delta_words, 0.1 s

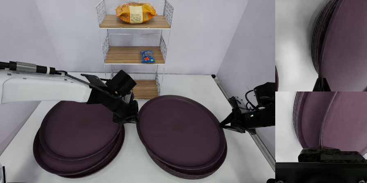R 352 475 335, -43 82 37, -86 -49 9, 4. L 0 469 351, 52 85 12, 85 -52 -7, 5. Camera 589, 1 66 75, 100 -1 0

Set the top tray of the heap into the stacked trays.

R right 18 near 7 tipaway 2 ccw 1 tipleft 1 close 4 L right 21 down 5 away 7 tipaway 1 ccw 1 tipleft 1 close 5
